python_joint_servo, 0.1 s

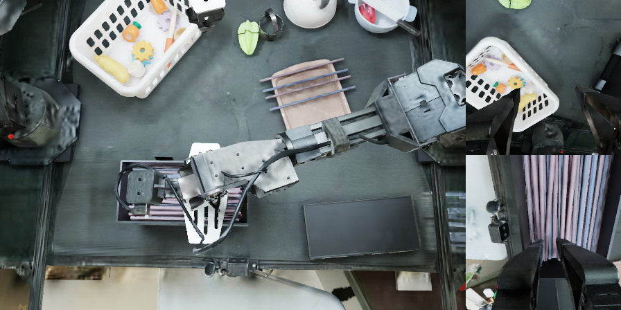R joints 19 40 -52 1 94 21, -196 54 179, -6 11 -99, 100 -1 -6, 12. L joints 16 16 -33 0 106 -1, 116 65 280, 1 0 -100, -96 -27 -1, 61. Camera -250 -8 838, 21 3 -98, 1 -100 -3
right.servo_j([0.332, 0.695, -0.903, 0.021, 1.633, 0.363])
right.gripper.move(0.012)
left.servo_j([0.274, 0.287, -0.573, -0.001, 1.853, -0.015])
left.gripper.move(0.061)

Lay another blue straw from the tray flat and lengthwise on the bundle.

right.servo_j([0.331, 0.685, -0.913, 0.020, 1.633, 0.364])
